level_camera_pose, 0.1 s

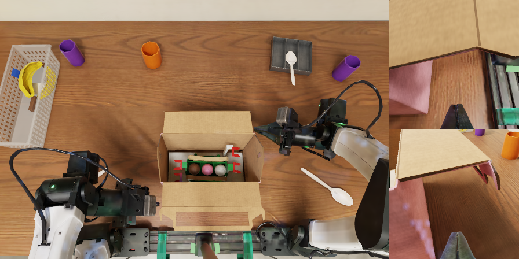R 180 667 231, -92 29 25, 27 3 96, 0. L -95 653 33, 79 61 0, 0 0 -100, 0. Camera 788, 1 94 33, 100 -1 0
R545667308408529525527503596000 L476663258579561500500500400000

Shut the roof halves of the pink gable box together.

R544664308406525524525502597000
